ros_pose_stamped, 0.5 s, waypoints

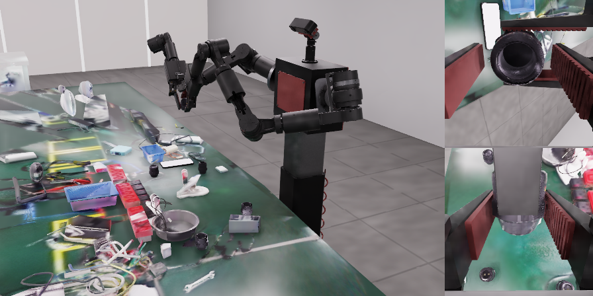R 444 -147 354, -1 71 -71, 100 0 -1, 42. L 444 -135 365, 1 -71 -71, 0 -71 71, 61. Camera 931 1679 846, -32 -88 -34, -94 34 0
right_pose: {position: {x: 0.4444, y: -0.1465, z: 0.3537}, orientation: {x: -0.653, y: -0.654, z: -0.268, w: 0.272}}
right_gripper: {position: 0.0421}
left_pose: {position: {x: 0.4438, y: -0.1349, z: 0.3653}, orientation: {x: 0.924, y: 0.001, z: 0.002, w: 0.382}}
left_gripper: {position: 0.0608}

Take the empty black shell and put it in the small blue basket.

right_gripper: {position: 0.0243}
left_pose: {position: {x: 0.4456, y: -0.1002, z: 0.4001}, orientation: {x: 0.924, y: 0.001, z: 0.003, w: 0.383}}
left_gripper: {position: 0.0679}
